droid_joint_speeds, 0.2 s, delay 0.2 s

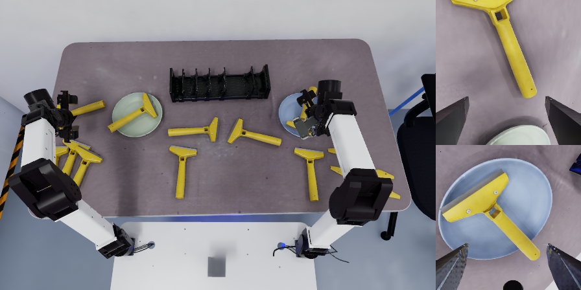R joints -3 104 86 -45 2 -124, 445 -328 131, 43 -4 -90, 78 51 35, 75. L joints 28 110 86 -35 10 -62, 439 504 108, 52 8 -85, 86 -6 51, 74. Camera 11 -6 964, 35 0 -94, 1 -100 0

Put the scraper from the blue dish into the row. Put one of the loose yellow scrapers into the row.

[0.01, 0.95, 1.59, -1.04, 0.13, -0.84, 0.17, -0.01, 0.76, 1.33, -0.82, -0.17, -0.45, 0.18]
